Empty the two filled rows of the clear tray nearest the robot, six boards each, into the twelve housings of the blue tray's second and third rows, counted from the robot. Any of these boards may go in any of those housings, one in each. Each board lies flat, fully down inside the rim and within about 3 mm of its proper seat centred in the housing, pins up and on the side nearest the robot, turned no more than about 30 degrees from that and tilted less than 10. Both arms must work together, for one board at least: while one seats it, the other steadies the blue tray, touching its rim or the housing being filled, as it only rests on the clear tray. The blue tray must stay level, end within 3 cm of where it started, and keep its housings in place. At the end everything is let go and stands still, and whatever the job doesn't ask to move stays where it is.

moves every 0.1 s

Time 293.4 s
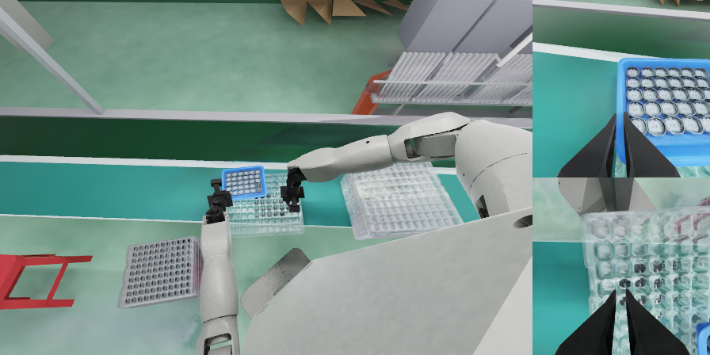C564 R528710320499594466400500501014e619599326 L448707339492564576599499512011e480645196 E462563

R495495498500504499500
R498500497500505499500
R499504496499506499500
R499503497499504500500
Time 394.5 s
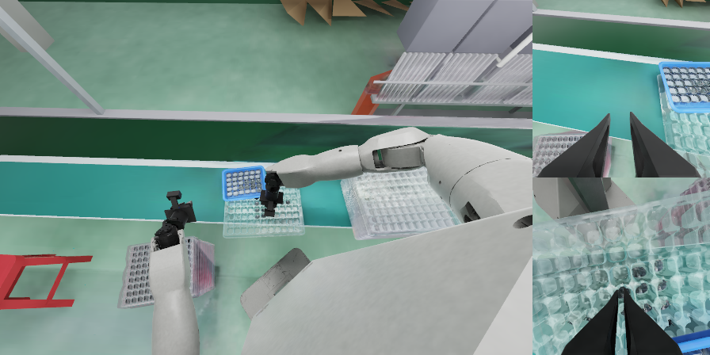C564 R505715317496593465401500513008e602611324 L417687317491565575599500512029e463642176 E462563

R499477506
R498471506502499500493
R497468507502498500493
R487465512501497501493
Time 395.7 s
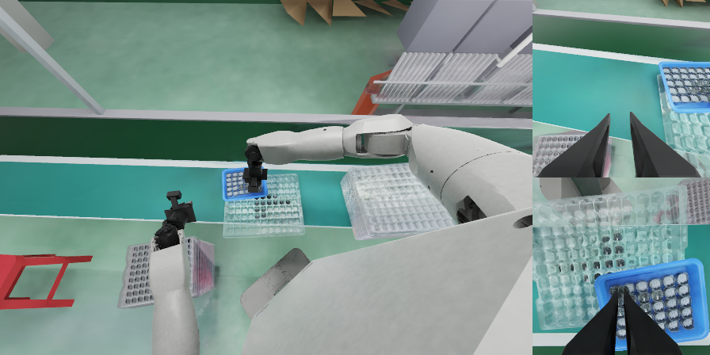C564 R487696337499594465400501504008e586606332 L417687317491565575599500512029e463642176 E462563

R470496524501498501493
R471497523
R470496523501498501493
R471497522500497500493
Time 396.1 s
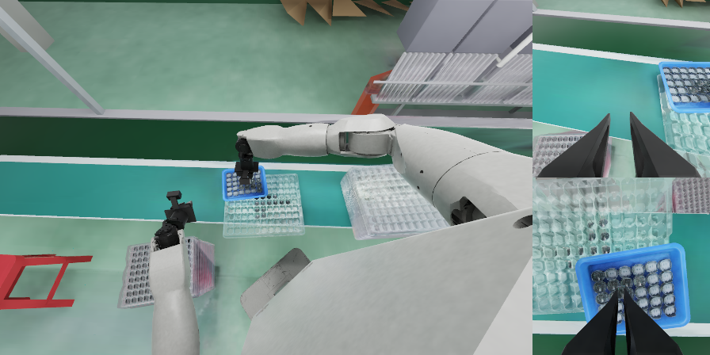C564 R478696346500594465400501501008e575606333 L417687317491565575599500512029e463642176 E462563

R473497521
R475499516
R481502511
R485503509501500501493
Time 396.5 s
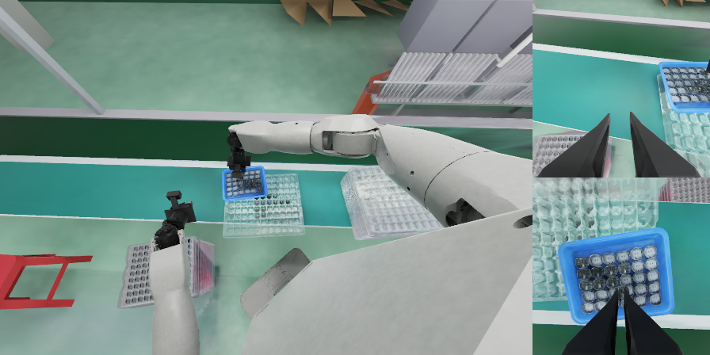C564 R470697352500594465400500500008e564606332 L417687317491565575599500512029e463642176 E462563

R489502507
R494503502
R497504499
R498505497
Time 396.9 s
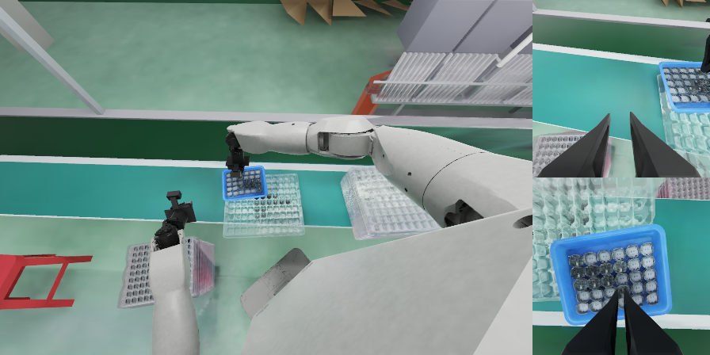C564 R468698353500594465400500500008e561607332 L417687317491565575599500512029e463642176 E462563

R499506497
R500505497
R500505497
R499504498
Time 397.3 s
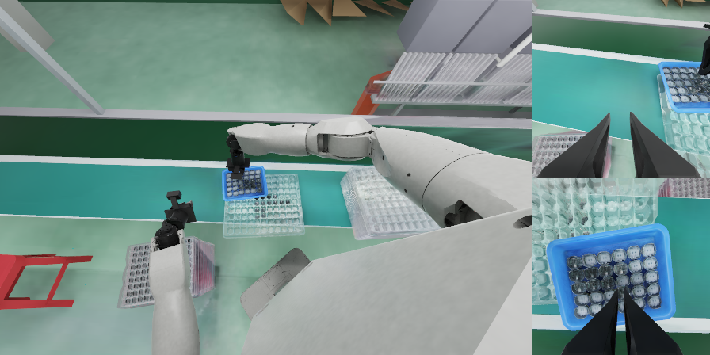C564 R469700352500594465400500500008e561607331 L417687317491565575599500512029e463642176 E462563

R498502499
R498500499
R498500499
hold
R498500500
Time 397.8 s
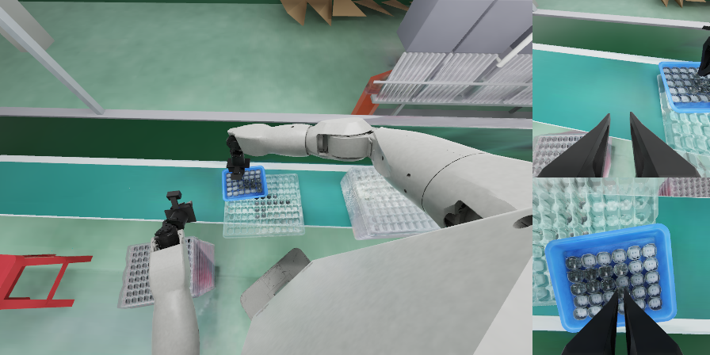C564 R469701352500594465400500500008e561607331 L417687317491565575599500512029e463642176 E462563

R498499500
hold
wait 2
R500502498
R500504496
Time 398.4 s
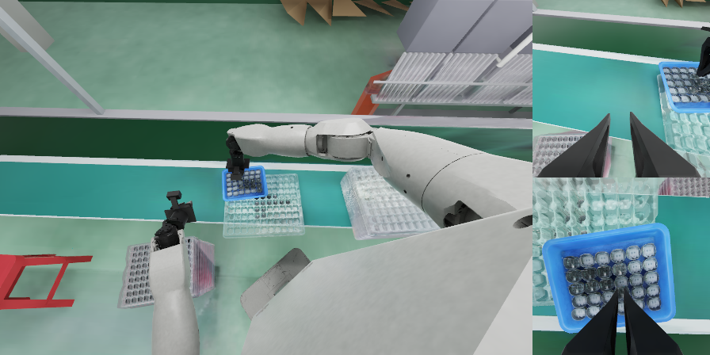C564 R468701352499594466400499500008e561608330 L417687317491565575599500512029e463642176 E462563

R500505494
R501505494
R501503497
R501503499
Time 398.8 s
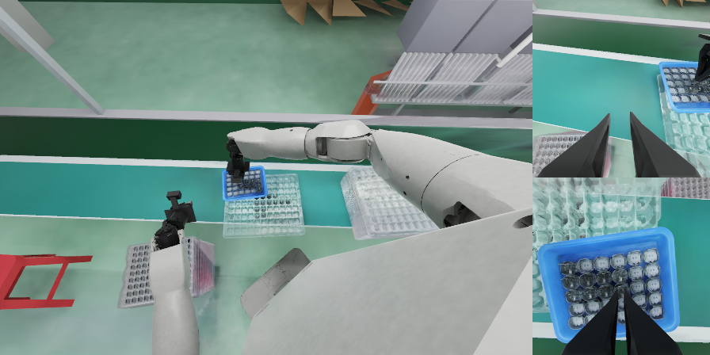C564 R468703349500594466400499499008e560609330 L417687317491565575599500512029e463642176 E462563

R500503500
hold
hold
hold
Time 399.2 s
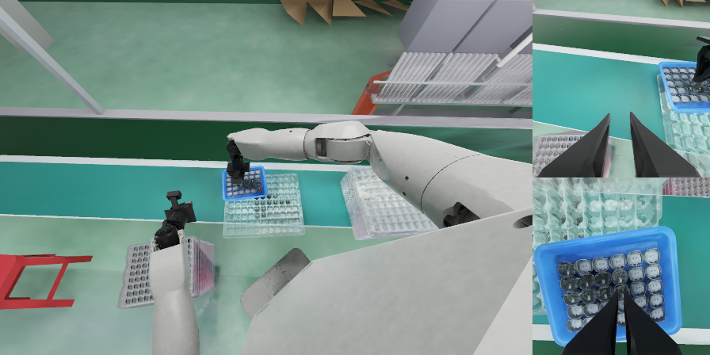C564 R468705349500594466400499500008e560609329 L417687317491565575599500512029e463642176 E462563

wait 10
R501499500
R501500500
R501502500
R501503500
R500503500
R499502498
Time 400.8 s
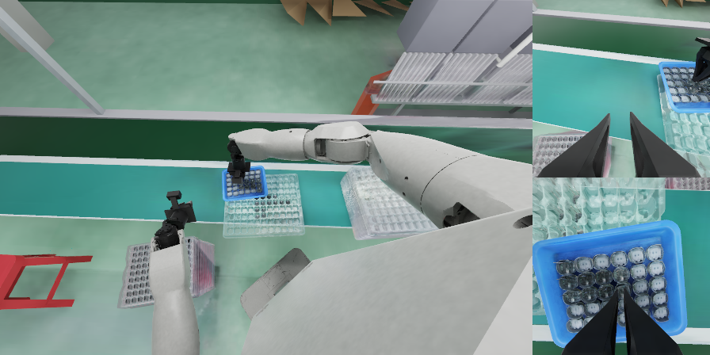C564 R469706350500594466400500501008e560609329 L417687317491565575599500512029e463642176 E462563

R498501497
R499500498
hold
hold
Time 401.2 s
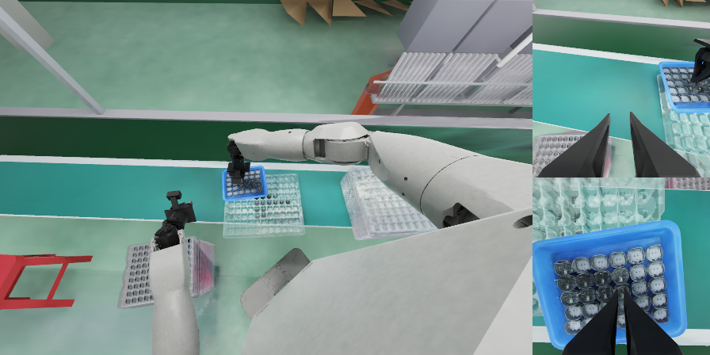C564 R469706350500594466400500500008e559609329 L417687317491565575599500512029e463642176 E462563

R500499499
R500499498
R499499498
R500499499
R499498499
R499498500
hold
R500498500
R500498500
R500498500500500499514
R500498500500500499506
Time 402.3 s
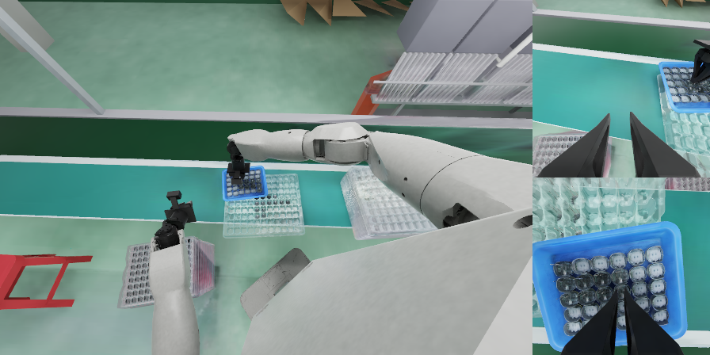C564 R469707350500594466400500500009e559610329 L417687317491565575599500512029e463642176 E462563

R499498500
hold
R501498501
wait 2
R500497502
R500495503
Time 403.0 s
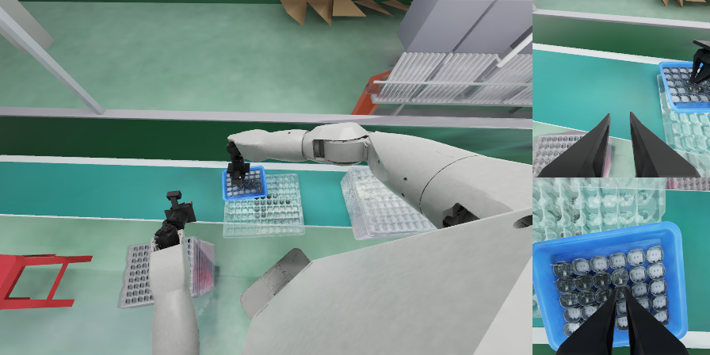C564 R469707350500594466400500500013e559610329 L417687317491565575599500512029e463642176 E462563

R500489504
R500483504
R508485491
R519490481
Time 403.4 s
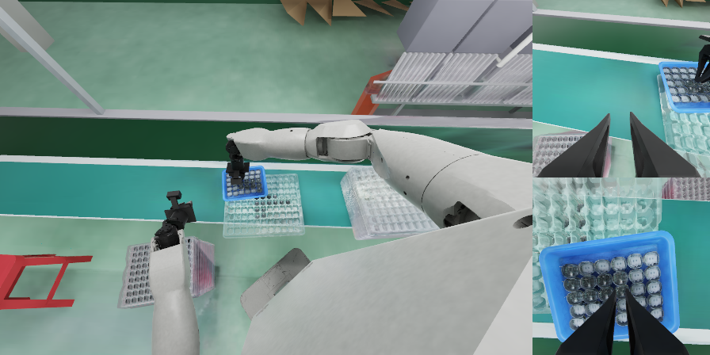C564 R469702347500594466400500499013e562609330 L417687317491565575599500512029e463642176 E462563

R526495477500499500500
R530501473
R529502470
R526500471
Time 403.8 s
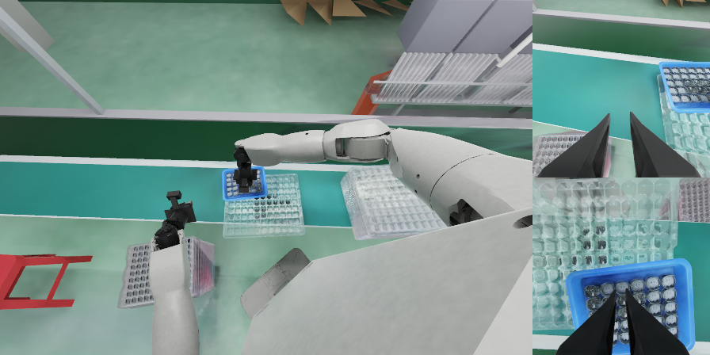C564 R479702336501594465400500498013e576609331 L417687317491565575599500512029e463642176 E462563

R525499473
R525498473501499500500
R525499473
R526501472
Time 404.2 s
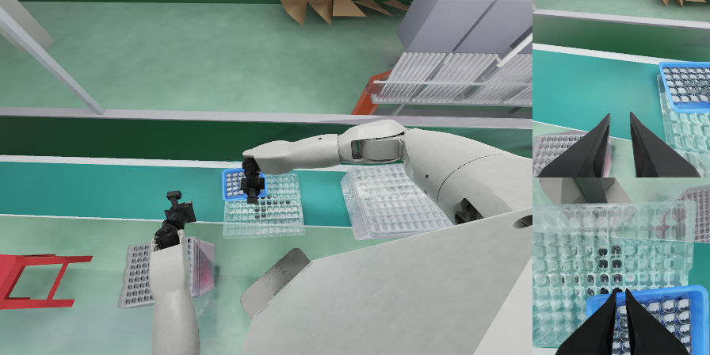C564 R487701325501594466400500497013e586609330 L417687317491565575599500512029e463642176 E462563

R525502473500499500500
R523502475
R515501485
R510503489
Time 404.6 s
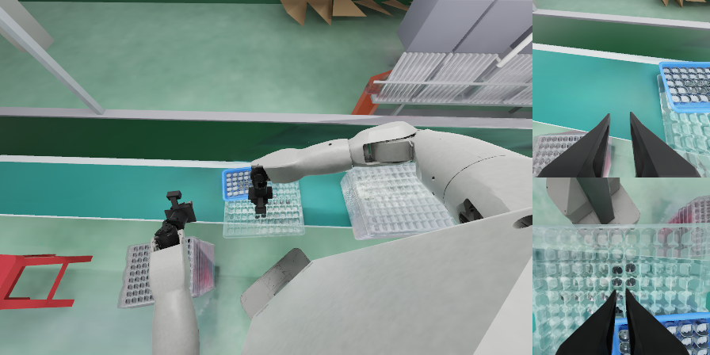C564 R495703316502594466400501496013e593609328 L417687317491565575599500512029e463642176 E462563

R507506490
R507507489
R506506491
R506504493
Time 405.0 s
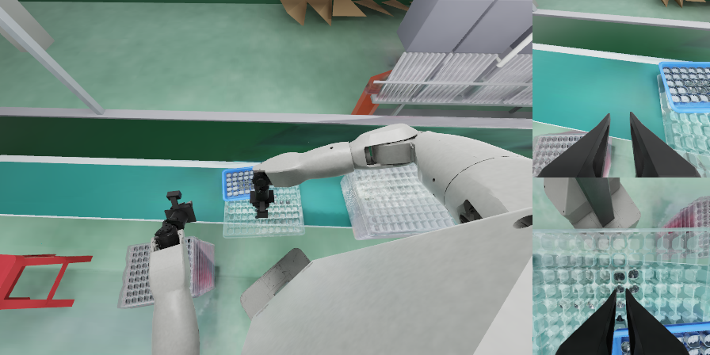C564 R496706313501594466400500496013e595610327 L417687317491565575599500512029e463642176 E462563

R503503496500499500500
R500504498
R499505498
R500505498
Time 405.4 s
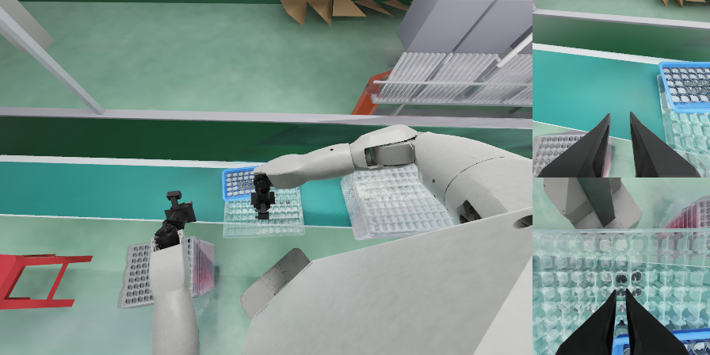C564 R497708313501594467400500496013e595611327 L417687317491565575599500512029e463642176 E462563

R499504496
R499504496
R499502497
hold
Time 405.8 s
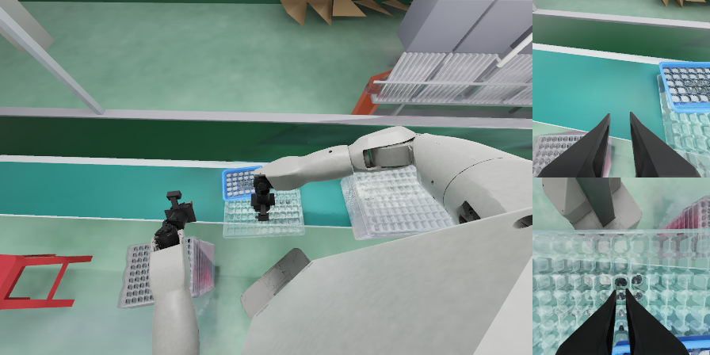C564 R497709312502594466400500496013e594611326 L417687317491565575599500512029e463642176 E462563

hold
hold
R501504497
R501510494
R502511492
